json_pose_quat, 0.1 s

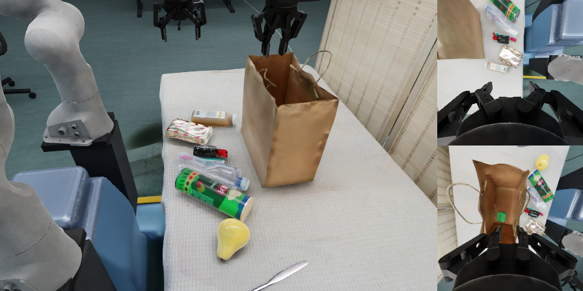R 562 88 341, -2 2 -100, -98 -17 2, 36. L 332 255 315, 0 -1 -100, -100 -3 0, 85. Camera 330 -603 636, 10 75 -65, 99 -13 0
{"right": {"position": [0.562, 0.088, 0.341], "rotation": [0.001, 0.765, -0.644, -0.014], "gripper": 0.036}, "left": {"position": [0.332, 0.255, 0.315], "rotation": [0.003, 0.716, -0.698, 0.002], "gripper": 0.085}}

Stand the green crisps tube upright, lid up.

{"right": {"position": [0.517, 0.038, 0.340], "rotation": [-0.009, 0.798, -0.602, -0.030]}}
